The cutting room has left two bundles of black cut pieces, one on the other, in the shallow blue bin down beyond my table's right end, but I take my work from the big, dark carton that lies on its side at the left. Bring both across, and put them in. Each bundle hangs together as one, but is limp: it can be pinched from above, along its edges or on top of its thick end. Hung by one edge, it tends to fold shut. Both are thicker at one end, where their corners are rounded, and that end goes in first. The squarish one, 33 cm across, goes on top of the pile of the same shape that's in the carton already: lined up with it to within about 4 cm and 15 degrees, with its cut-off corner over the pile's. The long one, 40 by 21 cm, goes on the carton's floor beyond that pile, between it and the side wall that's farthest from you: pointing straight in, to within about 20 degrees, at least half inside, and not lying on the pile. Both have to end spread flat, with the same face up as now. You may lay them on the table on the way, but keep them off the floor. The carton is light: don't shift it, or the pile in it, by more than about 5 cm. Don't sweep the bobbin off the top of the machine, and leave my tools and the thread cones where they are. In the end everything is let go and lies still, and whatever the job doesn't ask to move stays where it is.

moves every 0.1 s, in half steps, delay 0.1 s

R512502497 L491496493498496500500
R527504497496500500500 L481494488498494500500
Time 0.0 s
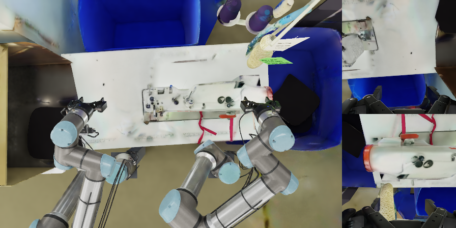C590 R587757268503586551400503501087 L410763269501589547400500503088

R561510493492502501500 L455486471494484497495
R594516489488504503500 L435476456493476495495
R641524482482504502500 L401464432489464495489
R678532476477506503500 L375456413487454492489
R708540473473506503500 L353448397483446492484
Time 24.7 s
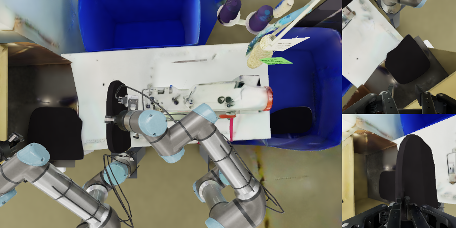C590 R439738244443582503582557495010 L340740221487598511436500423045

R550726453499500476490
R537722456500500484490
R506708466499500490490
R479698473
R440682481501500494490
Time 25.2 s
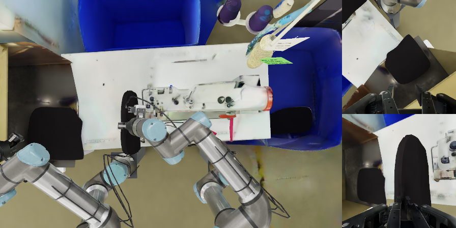C590 R445771237452588502588548495010 L340740221487598511436500423045

R409672488499500490490
R382662493499500490490
R364656495499500488490
R352650495499500488490
R343642498501500490490
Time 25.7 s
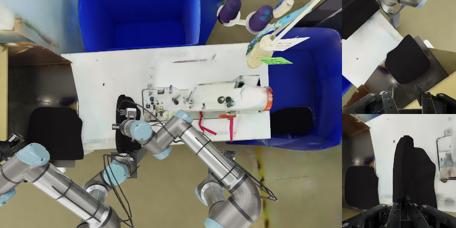C590 R431797236456590502590544495010 L340740221487598511436500423045

R337636498501500490490
R333632499499500488490
R329622499499500488490
R327614498500500486490
R325602498500500486490
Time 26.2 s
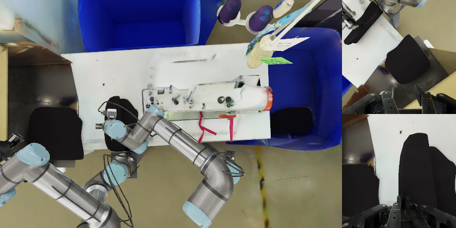C590 R406817236462592502592538495010 L340740221487598511436500423045

R323592498500500486490
R327586498500500486490
R333582499500500486490
R345582498500500486490
R355582500500500486490
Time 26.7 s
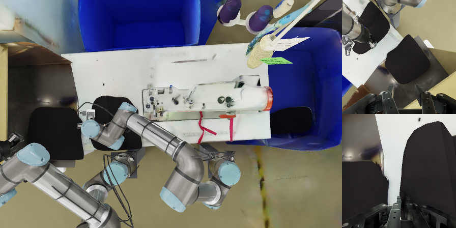C590 R380830236468595501595532495010 L340740221487598511436500423045

R371584499499500488490
R381584499499502488490
R398584498501502490490
R410582498501502492490
R426572498
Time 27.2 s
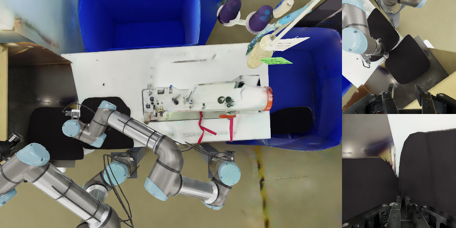C590 R361842235474597501597526495010 L340740221487598511436500423045

R440564499
R458550499
R470538501
R482524500
R490516501
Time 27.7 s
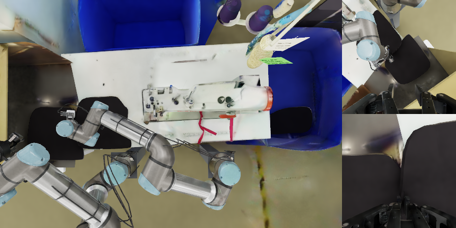C590 R352851235476597502597524495010 L340740221487598511436500423045

R496510502
R498506500
hold
hold
hold
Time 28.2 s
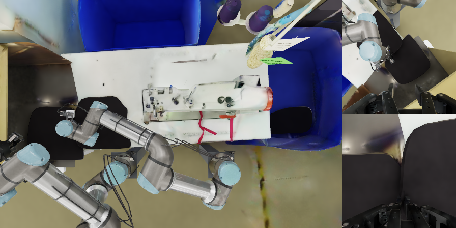C590 R351852235476597502597524495010 L340740221487598511436500423045

hold
hold
R500498500500500500526
R500498500500498500526
R500498500500498500526
R500498500500498500526
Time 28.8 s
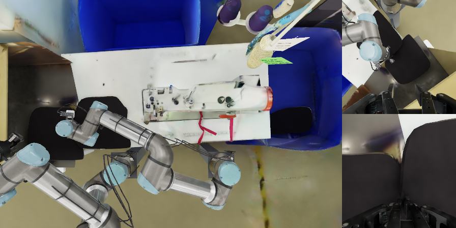C590 R351853235476597502597524495014 L340740221487598511436500423045

R500498500500500502517
hold
hold
hold
hold
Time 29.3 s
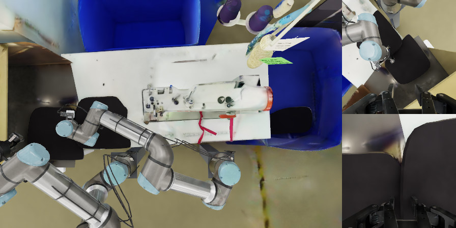C590 R351852235476597501597524495035 L340740221487598511436500423045

hold
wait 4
R504490500
R506478499
R518450498
R530424497
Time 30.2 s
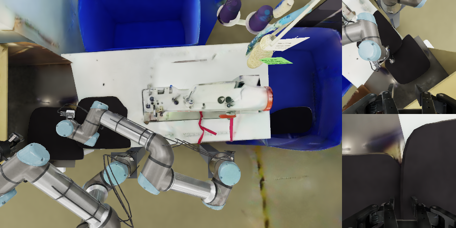C590 R351851235475597502597525495035 L340740221487598511436500423045

R555388498
R577360499
R604340504498510498500
R628330509498520496500
R649328513498528496500
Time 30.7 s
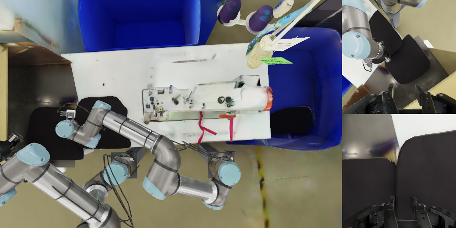C590 R360834235476597502597524494035 L340740221487598511436500423045

R667328519499532494500
R679330520499534494505
R687332523499534494505
R691336524499536494506
R695340524499536494506
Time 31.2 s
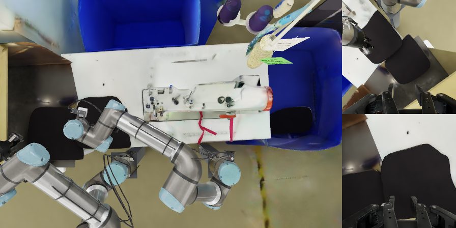C590 R384808238479598505595522478037 L340740221487598511436500423045

R698346525499536494500
R702350525498536496500
R708360526498536496500
R714368526498534496500
R722384527500542496500
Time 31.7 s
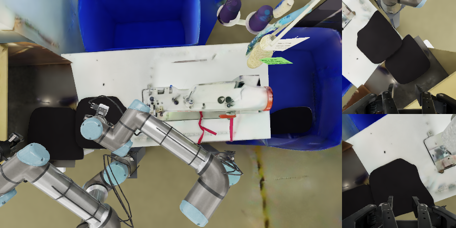C590 R414784243482598508590519460041 L340740221487598511436500423045

R728396528500550498500
R734414527502558498500
R738426527504564500500
R743442526504566500500
R747452526504568502500
